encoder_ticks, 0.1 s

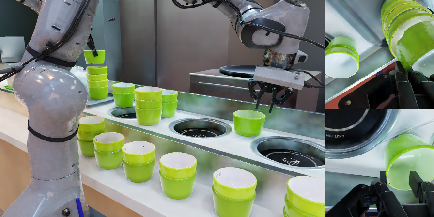R joints -12 21 -23 -103 36 123 -70, 600 -643 106, 28 24 -93, -30 94 16, 40. L joints -6 -8 -5 -122 -4 135 29, 588 224 247, 35 -10 -93, 61 78 14, 6. Camera -308 -920 345, 76 60 -27, 62 -79 0
1917,2289,1781,881,2455,3448,1254,40,1980,1959,1986,663,2005,3586,2375,6

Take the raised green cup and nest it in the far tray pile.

1910,2315,1782,913,2458,3439,1256,40,1979,1965,1984,669,2010,3590,2373,0
